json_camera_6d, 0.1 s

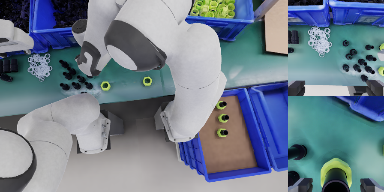R -238 -197 867, 0 23 97, 86 -50 11, 62. L -501 -167 615, 0 23 97, 99 -14 4, 78. Camera 865, 0 -23 -97
{"right": {"position": [-0.238, -0.197, 0.867], "rotation": [-0.513, -0.835, 0.199, 0.858, -0.500, 0.114], "gripper": 0.062}, "left": {"position": [-0.501, -0.167, 0.615], "rotation": [-0.147, -0.963, 0.225, 0.989, -0.142, 0.036], "gripper": 0.078}}

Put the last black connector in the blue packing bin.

{"right": {"position": [-0.239, -0.198, 0.868], "rotation": [-0.515, -0.835, 0.196, 0.857, -0.502, 0.116], "gripper": 0.062}, "left": {"position": [-0.501, -0.167, 0.615], "rotation": [-0.146, -0.963, 0.224, 0.989, -0.142, 0.036], "gripper": 0.078}}
